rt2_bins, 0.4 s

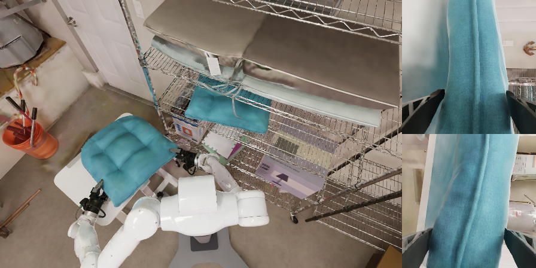R 411 142 75, 38 92 -14, 2 14 99, 80. L 240 526 91, 96 -29 -5, 4 -1 100, 77. Camera -125 -20 1230, 49 -1 -87, -7 -100 -2

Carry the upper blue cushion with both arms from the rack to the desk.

0 131 132 115 127 141 128 135 132 131 122 128 142 127 132
